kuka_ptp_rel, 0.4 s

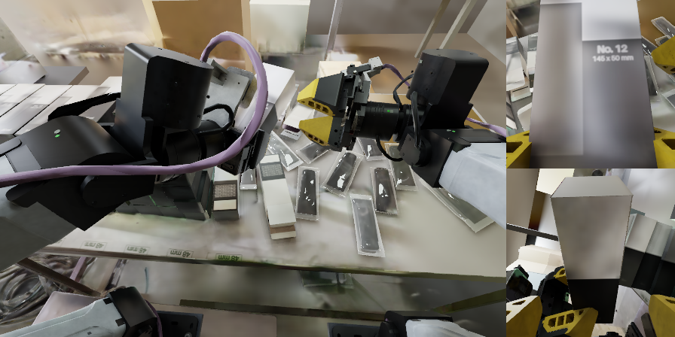R joints 3 73 51 7 -71 58, 307 -60 300, 27 96 -8, 27 -16 -95, 72. L joints -39 59 60 -32 -10 -5, 274 45 283, 76 -40 -51, -47 -88 -1, 57. Camera -17 -1 550, 62 7 -78, 6 -100 -4

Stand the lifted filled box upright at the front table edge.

R: PTP_REL {A1 5.26, A2 3.15, A3 1.08, A4 4.04, A5 4.73, A6 2.53}
R: GRIP(67.4)
L: GRIP(52.8)
